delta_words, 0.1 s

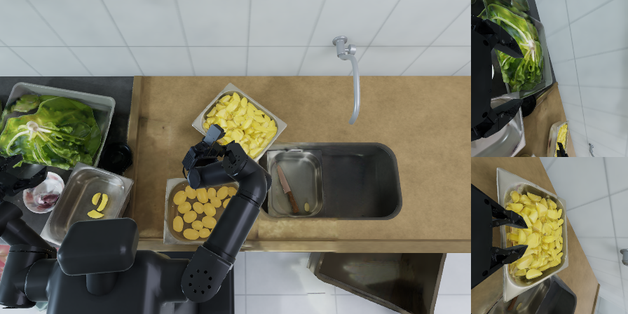R -39 1268 425, 47 72 51, 74 0 -68, 46. L -742 1129 297, 32 57 76, 91 4 -41, 103. Camera 1548, 0 96 26, 100 0 0

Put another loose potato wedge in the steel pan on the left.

R up 18 away 1 tipaway 0 close 4
